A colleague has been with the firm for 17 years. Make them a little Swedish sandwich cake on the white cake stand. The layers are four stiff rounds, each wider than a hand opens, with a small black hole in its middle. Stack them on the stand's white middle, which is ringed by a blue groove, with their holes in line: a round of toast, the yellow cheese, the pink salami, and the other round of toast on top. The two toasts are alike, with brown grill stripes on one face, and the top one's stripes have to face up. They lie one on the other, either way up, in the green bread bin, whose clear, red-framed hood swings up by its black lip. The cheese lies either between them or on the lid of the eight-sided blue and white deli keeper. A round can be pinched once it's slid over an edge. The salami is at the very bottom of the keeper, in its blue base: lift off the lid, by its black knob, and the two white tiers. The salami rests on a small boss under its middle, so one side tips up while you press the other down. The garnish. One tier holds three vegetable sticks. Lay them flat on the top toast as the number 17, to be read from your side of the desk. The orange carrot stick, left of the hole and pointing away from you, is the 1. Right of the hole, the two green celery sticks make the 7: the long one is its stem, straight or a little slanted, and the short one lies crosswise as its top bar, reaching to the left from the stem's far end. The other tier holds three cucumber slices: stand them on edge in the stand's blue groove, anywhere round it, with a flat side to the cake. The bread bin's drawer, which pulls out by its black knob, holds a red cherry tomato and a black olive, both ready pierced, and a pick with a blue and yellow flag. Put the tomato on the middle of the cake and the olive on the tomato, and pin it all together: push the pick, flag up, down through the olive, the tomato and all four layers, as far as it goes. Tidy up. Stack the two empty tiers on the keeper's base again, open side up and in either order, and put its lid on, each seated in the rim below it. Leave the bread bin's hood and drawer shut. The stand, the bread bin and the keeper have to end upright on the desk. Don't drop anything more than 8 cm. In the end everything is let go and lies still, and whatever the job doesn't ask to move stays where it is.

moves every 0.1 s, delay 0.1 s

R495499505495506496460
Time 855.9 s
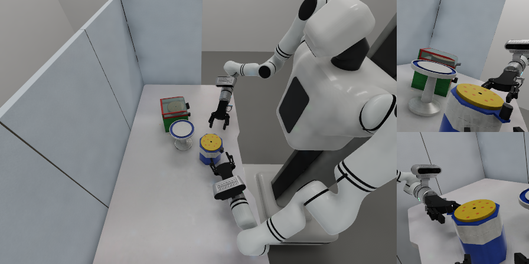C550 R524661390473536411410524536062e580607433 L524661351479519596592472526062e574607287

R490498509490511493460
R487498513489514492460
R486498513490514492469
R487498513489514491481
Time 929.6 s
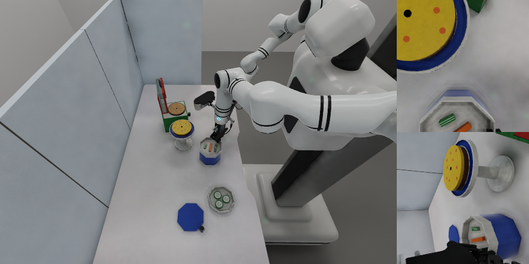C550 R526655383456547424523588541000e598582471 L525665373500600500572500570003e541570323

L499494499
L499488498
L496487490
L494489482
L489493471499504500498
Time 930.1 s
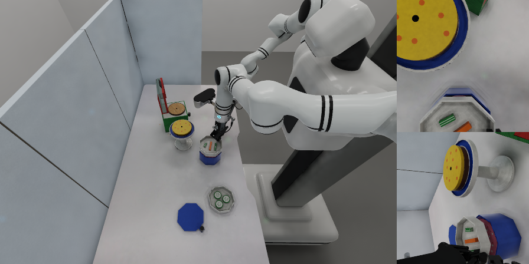C550 R526655383456547424523588541000e598582471 L524661371500600501572499569003e539568320

L487495465499509500498
L487497468500508500498
L487499468500512500498
L487501465500517500498
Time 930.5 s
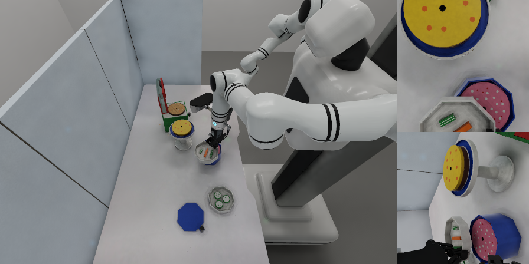C550 R526655383456547424523588541000e598582471 L520659359500600500581500559003e536567309

L492501477500509500498
L491501477500509500498
L490502472500516500498
L491502476499509500498
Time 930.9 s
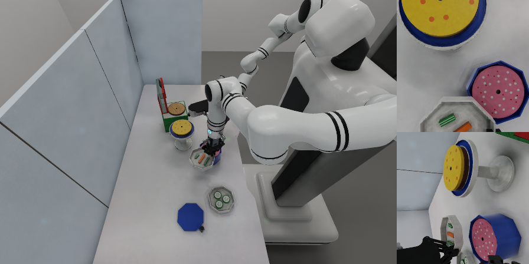C550 R526655383456547424523588541000e598582471 L516659349500600501591499540003e535567300

L492509479500508500498
L492517476500512500498
L493514477499507500498
L496519488
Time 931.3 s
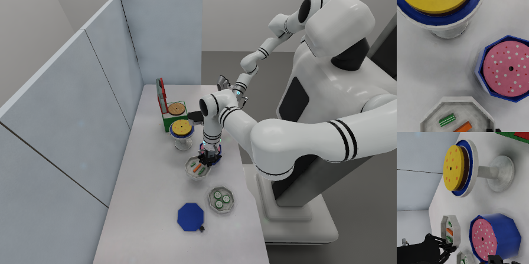C550 R526655383456547424523588541000e598582471 L513663339500600500597500526003e536568293

L497525494
L500527494
L501522498501501499498
L502515498
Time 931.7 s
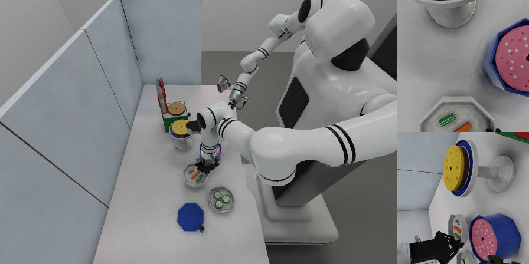C550 R526655383456547424523588541000e598582471 L511671336500600500597500525003e537572293

L501512499
L501512499
L502511499
L502509500
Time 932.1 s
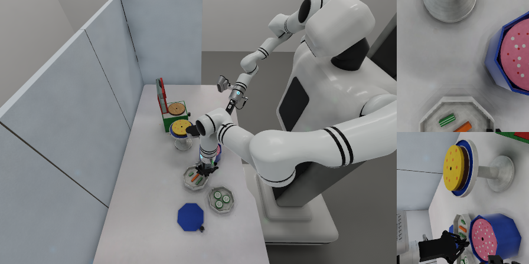C550 R526655383456547424523588541000e598582471 L511676336500600500597500525003e538574294

L501508500
L501509500
L501509499
L502507500
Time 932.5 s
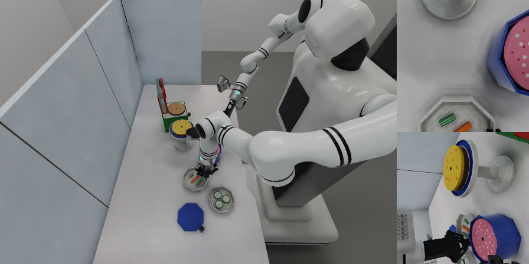C550 R526655383456547424523588541000e598582471 L511679336500600501597500525003e539576294

L501505500
L501503500
L501502500
hold
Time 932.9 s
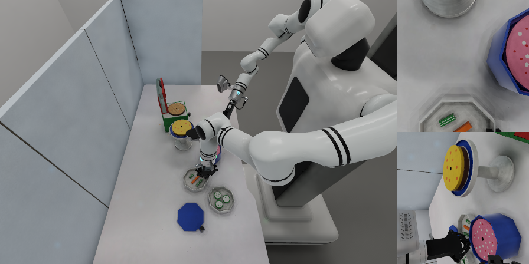C550 R526655383456547424523588541000e598582471 L511680336501600500597499525003e539577295

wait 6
L500500500500500500514
L500500500500500500511
L500500500500500500508
hold
hold
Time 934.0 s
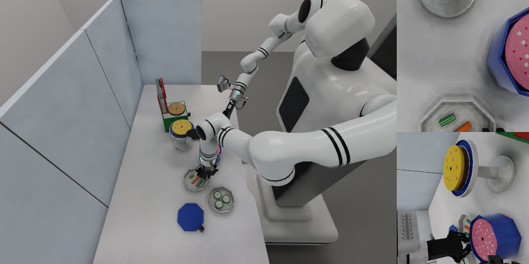C550 R526655383456547424523588541000e598582471 L511681336501600500597499525013e539576295

hold
L500487500
L500474501500499500500
L498472507500492501500
L498477511500487502500
L499481516501485501500
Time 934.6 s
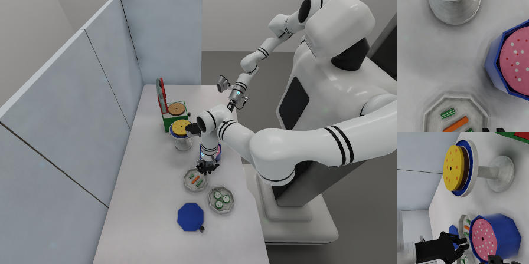C550 R526655383456547424523588541000e598582471 L512672338500600501594500533013e538573294

L498483517501483501500
L500485518501483501500
L502485520502484501500
L501487520502484501500
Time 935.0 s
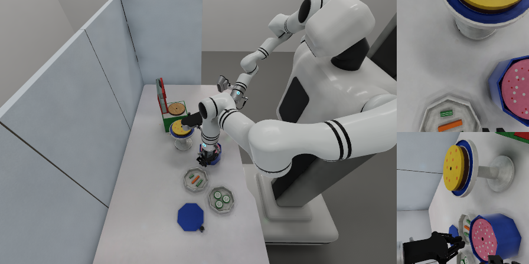C550 R526655383456547424523588541000e598582471 L511666345498600502583500556013e536570297

L501489518501484501500
L501494512500491501500
L501499510500492501500e502506509
L501501511501488500500e503508509
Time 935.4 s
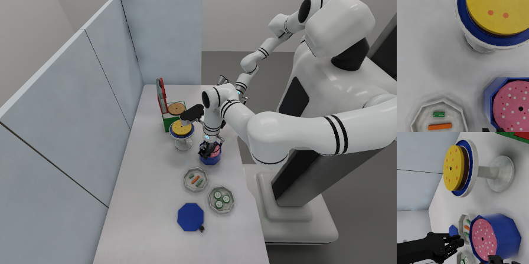C550 R526655383456547424523588541000e598582471 L511663351496600503570500571013e536570300

L503503510501489500500
L501503508500491500500
L500503507500493500500
L501503507501494501500
